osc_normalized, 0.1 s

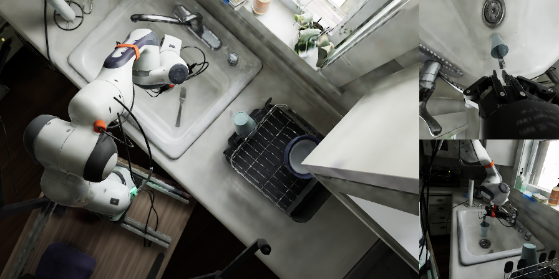R 548 79 279, 27 53 -80, -82 57 10, 22. Camera 274 -294 1629, 3 2 -100, 42 -91 0

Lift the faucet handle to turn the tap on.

[0.016, -0.027, 0.058, -0.009, 0.028, -0.122, 0.51]
